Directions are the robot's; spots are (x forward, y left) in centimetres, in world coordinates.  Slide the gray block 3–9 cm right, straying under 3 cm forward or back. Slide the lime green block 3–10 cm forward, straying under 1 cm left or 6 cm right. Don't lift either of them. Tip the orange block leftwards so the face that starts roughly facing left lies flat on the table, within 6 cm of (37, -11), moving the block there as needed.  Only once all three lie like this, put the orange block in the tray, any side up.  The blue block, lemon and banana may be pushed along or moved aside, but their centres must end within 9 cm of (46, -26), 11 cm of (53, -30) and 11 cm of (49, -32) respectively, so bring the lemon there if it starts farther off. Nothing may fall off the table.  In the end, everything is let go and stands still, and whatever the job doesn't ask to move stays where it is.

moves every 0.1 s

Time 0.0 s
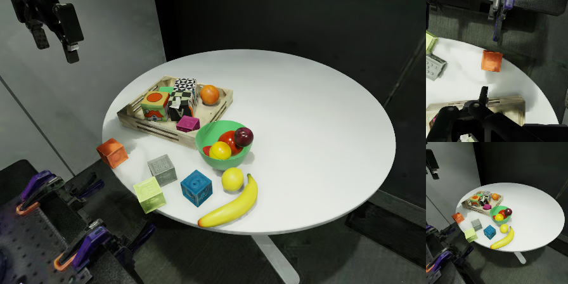C544 R420547363483599497415487550087e377438267

R509511499501493499491
R517522499502486498491
R528535497502477497482
R536545494502472496489
R540550493503469496479
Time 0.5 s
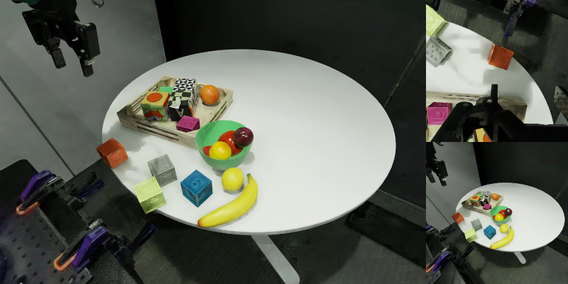C544 R426556362486599497406488531067e380437271

R541552493503468496488
R541551492503467495478
R540550493503467495487
R540550493503467495478
R540549493503467495486
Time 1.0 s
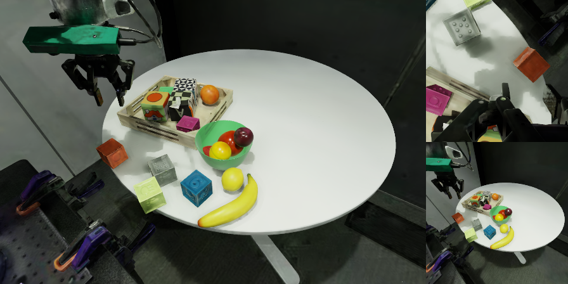C544 R440575359493600498401492490041e390438284

R541550493503467495478
R541550492503466495485
R537544492502470495482
R532539492502474495488
R523524496501483497493
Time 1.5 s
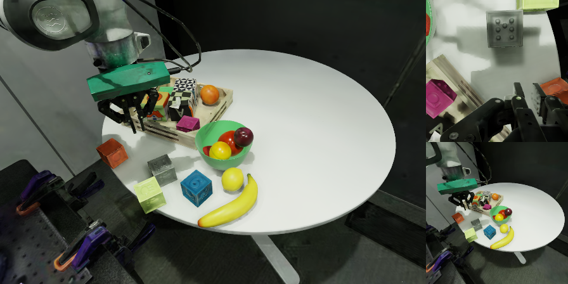C544 R451591356498600499411498455016e399441297

R515512499501490498500
R510503502501496499500
R509498503
R508497502
R507498502
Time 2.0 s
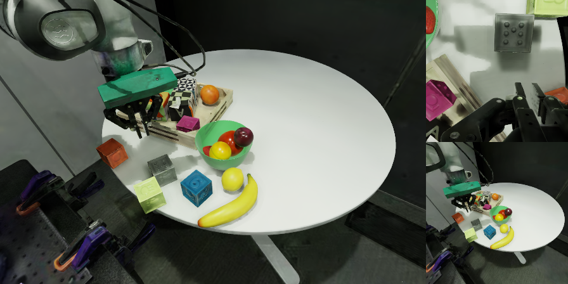C544 R453594356499600499413499450015e401442300

R507498501
R507498501
R507498501
R507498501
R507498501
R506498501
R504499501
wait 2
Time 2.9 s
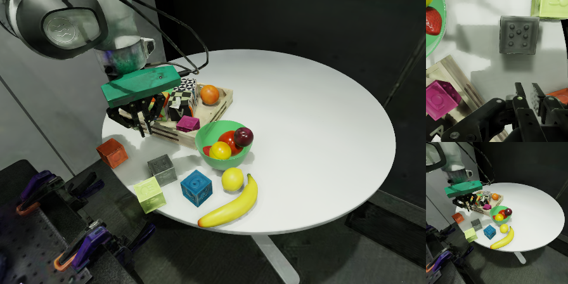C544 R455593356500600500414500450015e402442300

hold
hold
R501515500
R502530500
R502544498
R501553496
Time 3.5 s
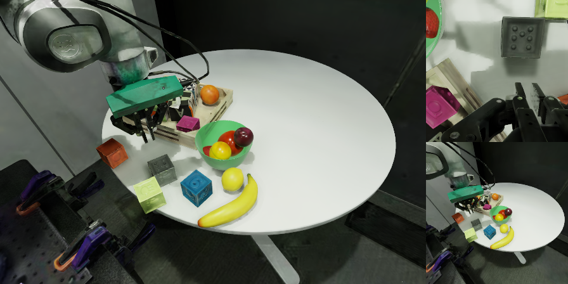C544 R455599355500600501413500450015e405445304

R499552496
R499547498499501500500
R501536497
R503527495
R508515490
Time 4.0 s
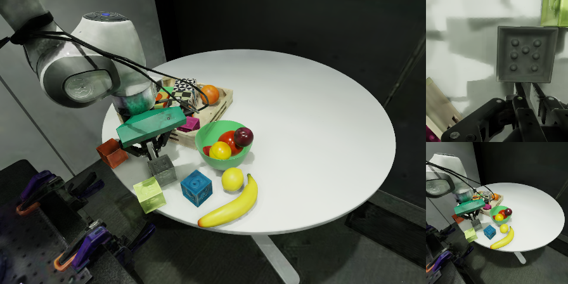C544 R456614352500600499413500451015e413452315

R513507485
R516502482
R517499481
R517499480
R516499481
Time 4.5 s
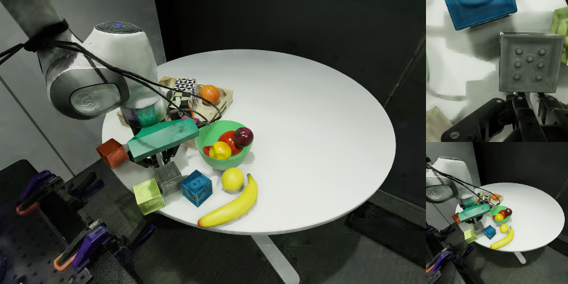C544 R463616344500600499413500451015e418453313

R514499480
R512499480
R505491489
R498482497
R490463503
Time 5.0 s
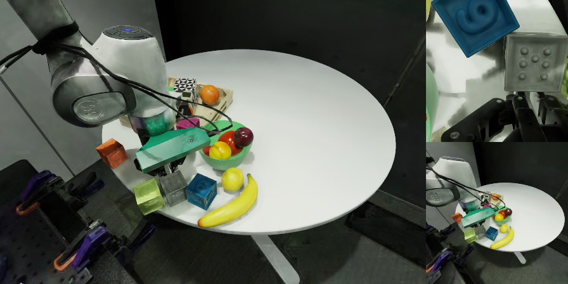C544 R468615339501600500412500452015e419452308

R485445505
R470439489500499501495
R456440473500500501495
R441452454500501501490
R433463442499501501494
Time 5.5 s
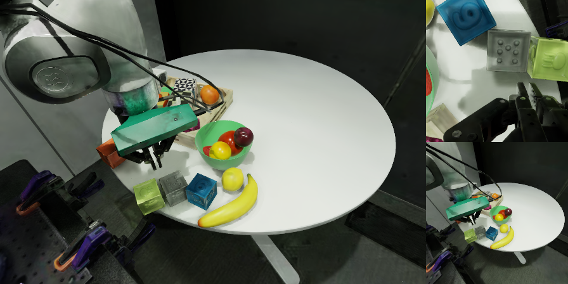C544 R463601336501600500413501450010e408443298

R435473444500502501490
R441478450500502501495
R459482467500502500495
R474486480
R486489490
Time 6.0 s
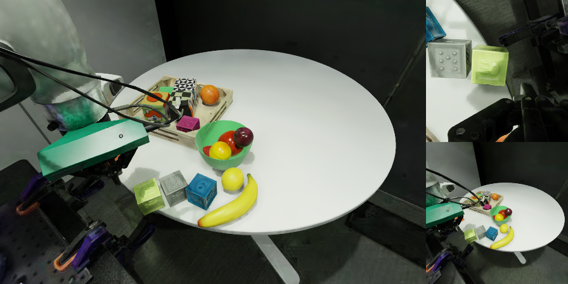C544 R446595321500600500413500451000e393438281

R491493494
R493495495
R493496495
R493496495
R493496495
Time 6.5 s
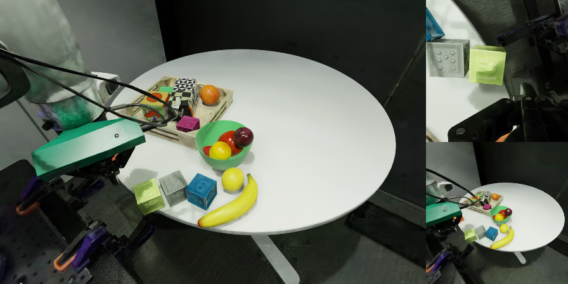C544 R446594320500600500413500451000e391437280

R495496496
R496496498
R498497499
R499498500
hold
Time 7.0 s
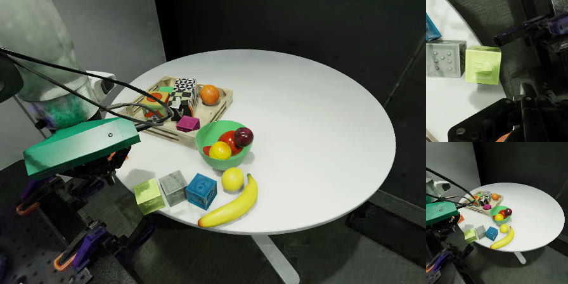C544 R444593319500600500412500452000e390437278

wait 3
R503515500500501500500
R505530501500502500500
R506545500500504500500
R506558499500504501500
R504560498
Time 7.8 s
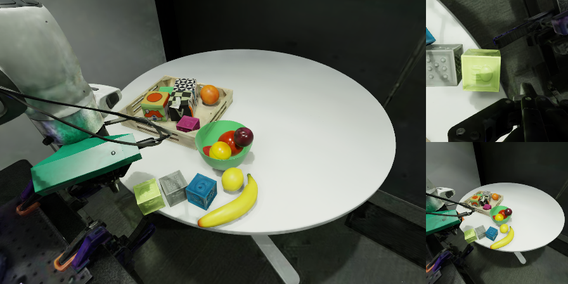C544 R444601319500600502410501456000e398439287

R504557498e573533563
R510548501
R516538504
R525526509
R530518513
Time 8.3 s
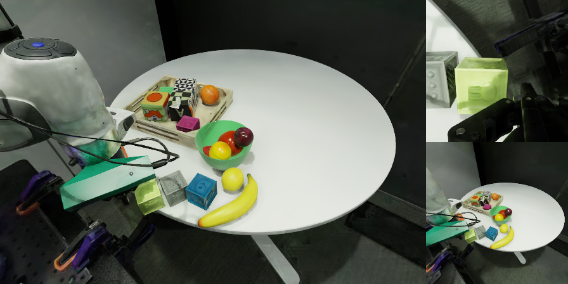C544 R447613320499600501410499456000e414446300

R533512514
R533510514
R529510513
R527510513
R517502507
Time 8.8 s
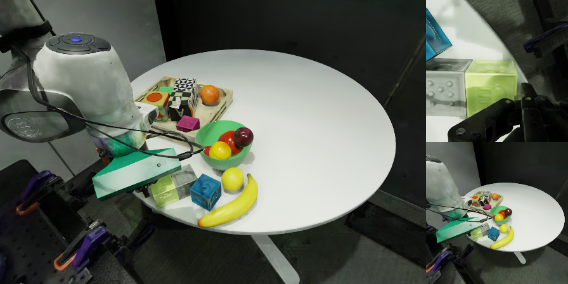C544 R457613325500600502410501457000e415447302

R508494501
R498475501499497501500
R492457503501497501500
R477454520507492506522
R462457534514487510522
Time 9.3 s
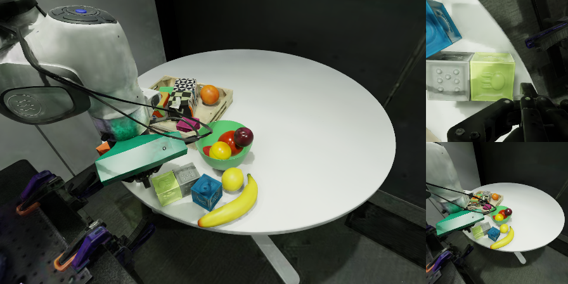C544 R457604328496600503412498453006e408443298

R451472546519482514540
R448486552522479515533
R449497554522477516540
R453503556522476516537
R461505553520479514540
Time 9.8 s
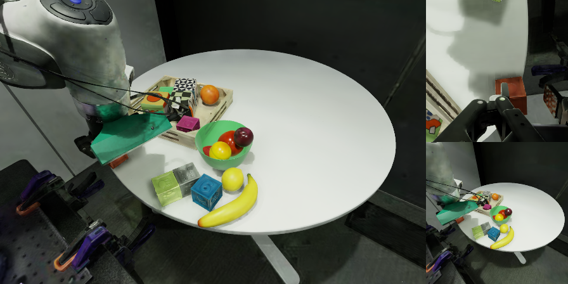C544 R437597346472593524427496431050e400440294

R469508548517482512540
R482511532511488508532
R492513519507493504524
R499513510504497502515
R501511507502499501506
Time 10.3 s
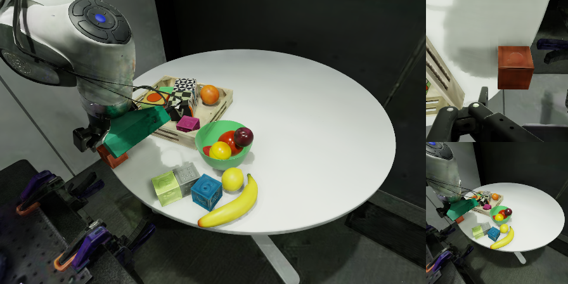C544 R430597354461587530437499422088e403442298

R502509506
R502509506
R502509505
R502509505
R501509504
R501509504
R501509504
R501509504
R501509504
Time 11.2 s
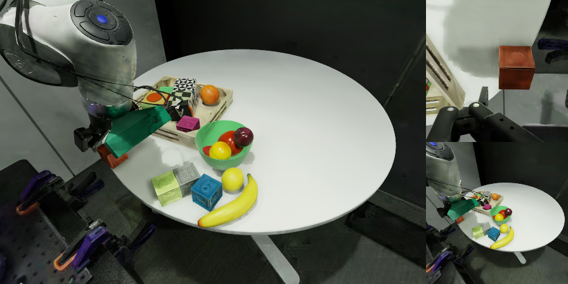C544 R431597355461587531437499422087e404442298

R501509504
R501507503
R501505503
R501502502
R501500502
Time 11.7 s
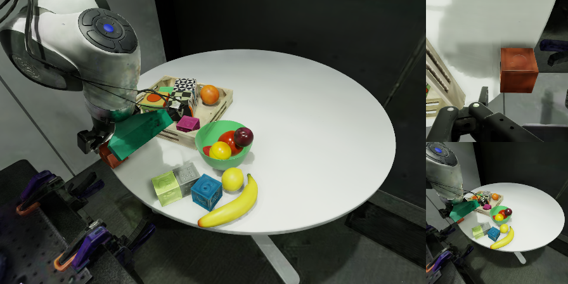C544 R431599356460587531437499422087e406443301

hold
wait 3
R496511505
R491523510
R487535512
R485544512
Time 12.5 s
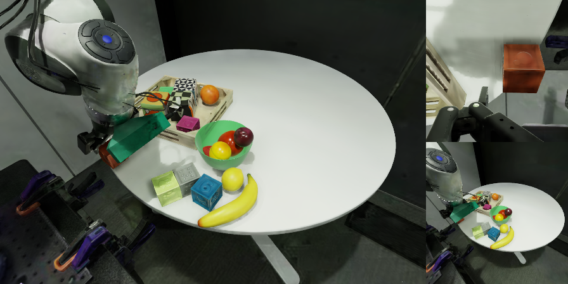C544 R428603359460585533436500423087e408445304

R487542510
R490538508
R493531506
R495526505
R498518502
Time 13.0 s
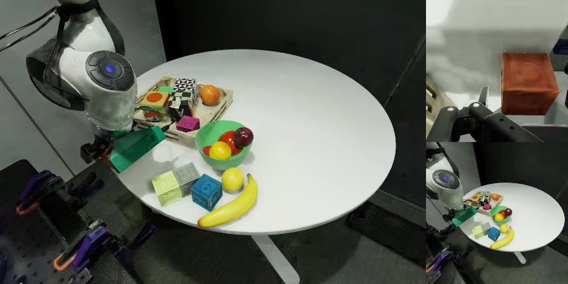C544 R423614362459585533437499423087e414452313

R501512501499499497500e507507507
R503507499499499497460e504504503
R503504499499500497460
R504502497499500498460
R504502497499500498460
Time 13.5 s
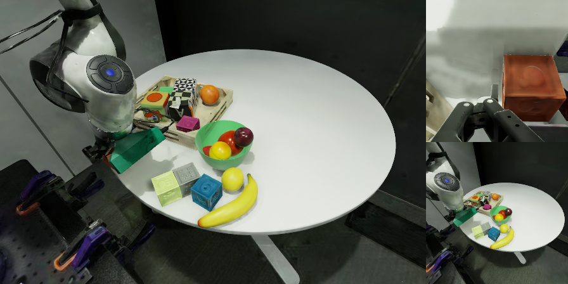C544 R422616363459585532437500422062e416454315

R504502496499500498460
R504502496499500498460
R504502496498500498460
R504502496498500498460
R504502496498500498460
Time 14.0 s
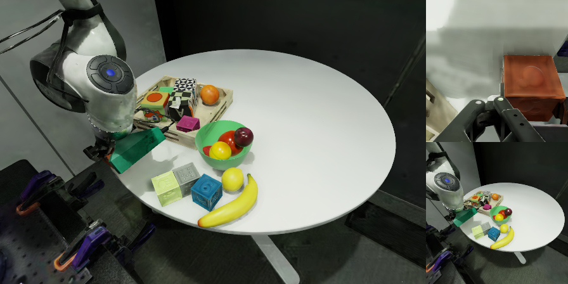C544 R422616363459585533437500422049e415453315

R504502496
R504502496
R504502496
R504502496
R504493496494502493490
R504484495490504488490
R511481492483506482490
R514479487478506478490
R519481483475507476490
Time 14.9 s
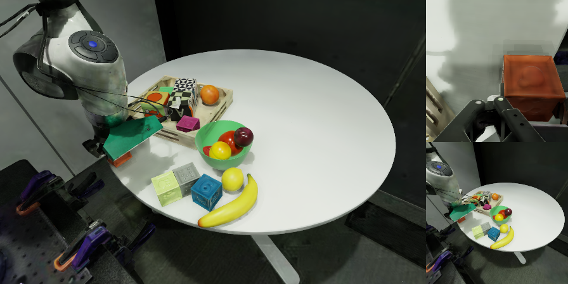C544 R426614362474594520434497425049e409451316

R524484480474508475490
R529488477473509475490
R533490476472510474490
R536491476471511472490e446504521
R535492477470511471490e442512529
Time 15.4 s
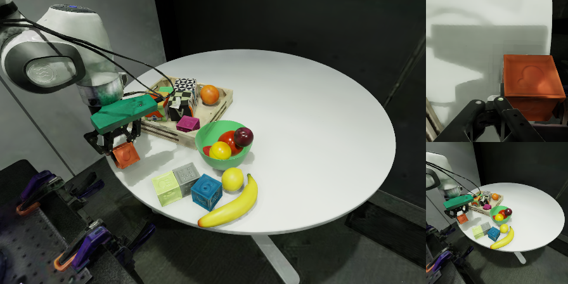C544 R434612356496600493428492431049e397449318

R537494479469511470490e441522538
R541496483469510470490
R544498487470509470490
R547499488470508470490
R548499488470507470490
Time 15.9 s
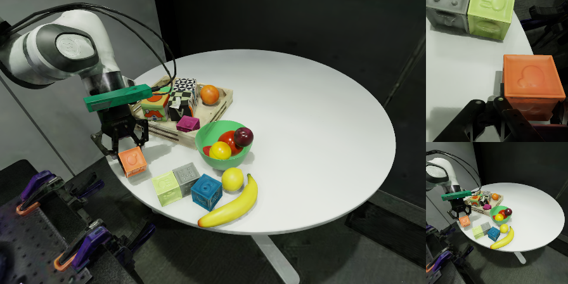C544 R445611346521585451416490446049e379460333

R548498488470506470490
R545500492471505471490
R542503495472504473490
R531510500479502478490
R521517503485501483490
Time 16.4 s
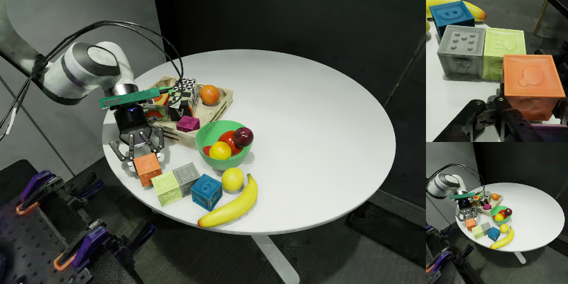C544 R455612341533559427411494455049e370480348

R513514504491500488490
R508507505496500492490
R506500506499500494529e504506503
R505501504500500495529
R505501503499500496529
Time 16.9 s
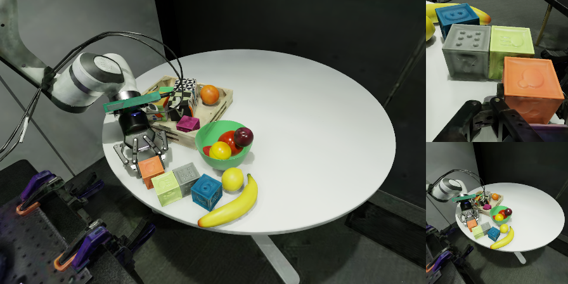C544 R457615341537552423411497455059e368488351

R505501503499500496523
R505501503499500496514
R505501502499500496505
R505501501499499496500
R504500501499499496500
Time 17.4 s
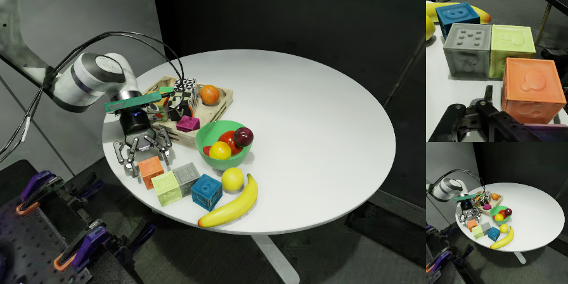C544 R457616342537552423411497455078e368489351

R504500501499499496500
R504500501499499496500
R504500501499499496500
R504500501499499496500
R503501500499500497500
R502501499506500501500
R501502498512500505500
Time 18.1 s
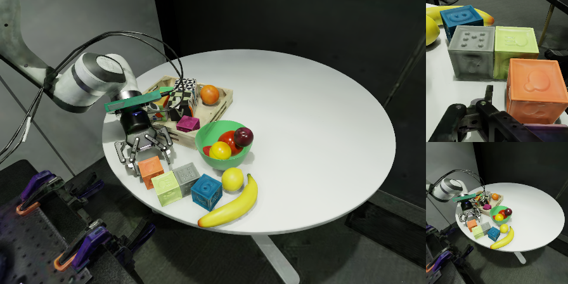C544 R459616342539552424411500454077e370488351

R500501498520500510500
R497497497526501514500
R493492498531501518500
R491487499533502520500
R488485499534502521500
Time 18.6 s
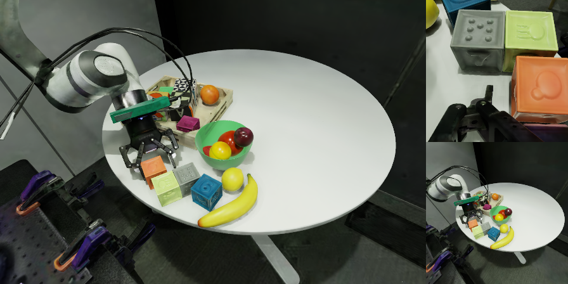C544 R462619342532574441412501453077e379476346

R487485499535502520500
R486486500535501520500
R485487501535501520500
R486486502534500519500
R489484502534500517500
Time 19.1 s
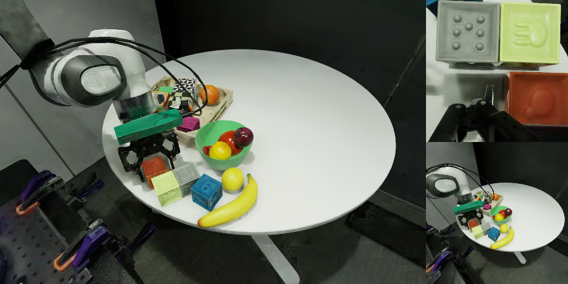C544 R460619342511596473411498455077e400460331

R493482502531500514500
R496481501527499511500e549472431
R498482499518499506500
R499484497511498501500
R498487496505498498500
